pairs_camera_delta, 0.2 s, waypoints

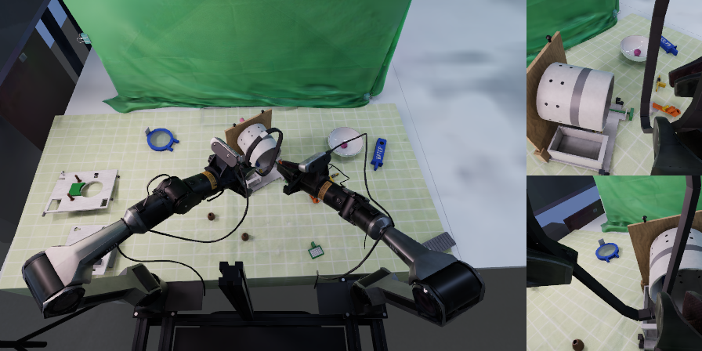R 56 -24 825, -72 -45 53, 69 -43 58, 13. L -37 -18 779, 64 -25 72, 68 63 -38, 11. Camera 934, 0 -49 -87

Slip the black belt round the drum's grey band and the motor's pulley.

R: position x=+6 y=+5 z=+4 rotation rx=-1.5 ry=+0.5 rz=+1.2 | L: position x=-1 y=+0 z=-1 rotation rx=+0.2 ry=-0.3 rz=+0.0 grip=-11
